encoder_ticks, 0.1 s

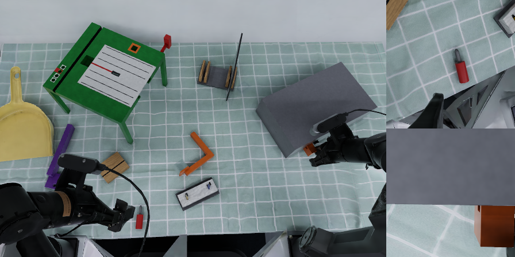R joints -32 93 -35 38 33 -90, 257 -374 38, 29 18 -94, 46 -89 -3, 0. L joints -51 45 -40 -7 66 -34, 91 154 202, 16 -38 -91, -30 -90 32, 99. Camera 0 2 847, 37 -3 -93, -1 -100 3
1681,3106,1652,2481,2419,1019,0,1473,2560,1590,1965,2799,1663,99

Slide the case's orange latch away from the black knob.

1663,3067,1636,2431,2464,1062,0,1473,2560,1590,1965,2799,1663,99
